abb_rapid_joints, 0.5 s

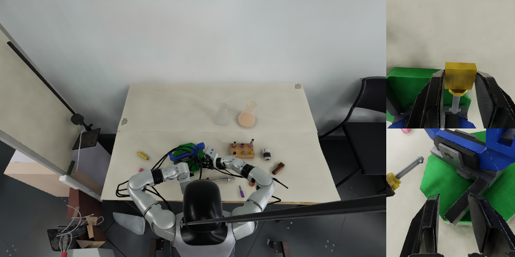R joints -73 -55 81 9 83 14 28, 319 -1 62, 24 84 -49, 87 -41 -28, 27. L joints -84 57 -79 -23 13 -4 -76, 245 84 52, 13 7 -99, -26 97 4, 28. Camera -96 17 1053, 53 1 -85, -3 -100 -3
T_ROB_R: MoveAbsJ [-72.8,-55.1,81.1,9.1,83.3,14.4,28.2], vmax, fine, tool0;
T_ROB_R: g_MoveTo 27.4;
T_ROB_L: MoveAbsJ [-84.0,57.2,-79.3,-22.5,13.1,-4.2,-76.0], vmax, fine, tool0;
T_ROB_L: g_MoveTo 27.8;

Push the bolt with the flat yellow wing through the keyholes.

T_ROB_R: MoveAbsJ [-75.1,-51.7,80.3,18.8,86.8,18.2,38.0], vmax, fine, tool0;
T_ROB_R: g_MoveTo 28.2;
T_ROB_L: MoveAbsJ [-87.6,49.1,-81.7,-15.6,12.3,1.7,-76.1], vmax, fine, tool0;
T_ROB_L: g_MoveTo 0.0;
